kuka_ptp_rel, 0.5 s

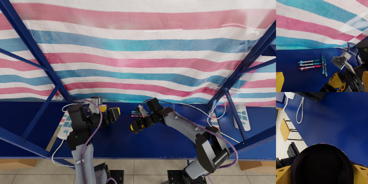R joints 33 94 63 -32 -42 12, 251 61 136, -8 74 -66, 48 -56 -68, 68. L joints 21 51 50 -31 53 -6, 277 194 296, 76 -57 -32, -37 -78 51, 93. Camera -71 71 876, 62 -2 -78, 0 -100 3

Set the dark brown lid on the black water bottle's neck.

R: PTP_REL {A1 -5.22, A2 1.05, A3 5.38, A4 8.74, A5 -11.63, A6 39.06}
R: GRIP(56.9)
L: PTP_REL {A1 -4.14, A2 7.91, A3 -14.15, A4 41.29, A5 12.69, A6 -13.59}
